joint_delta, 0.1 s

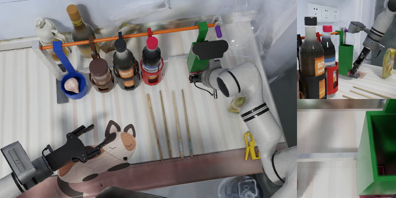R joints 70 98 -112 -54 52 72 20, 527 -88 46, 40 16 -90, 36 -93 0, 9. L joints 50 -95 89 120 57 58 271, 234 180 157, 72 -65 -26, -66 -75 5, 54. Camera 137 6 892, 31 7 -95, 21 -98 0

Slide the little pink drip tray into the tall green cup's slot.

R499500500499500499500518 L482499517510525480484501
